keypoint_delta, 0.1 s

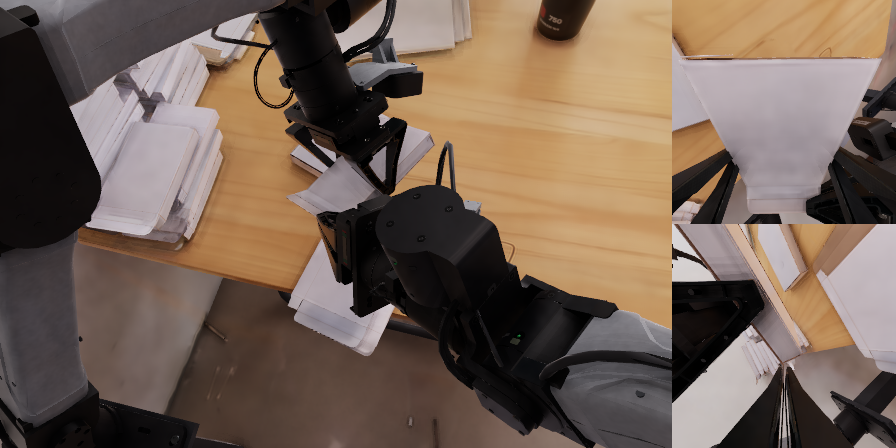R -48 421 224, -61 42 67, -4 83 -56, 6. L -18 444 298, 27 90 -33, 62 -43 -66, 87. Camera 558, -9 88 46, 100 10 0

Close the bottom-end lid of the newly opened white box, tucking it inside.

R500500499496503496501497504 L500500500497502503503498497
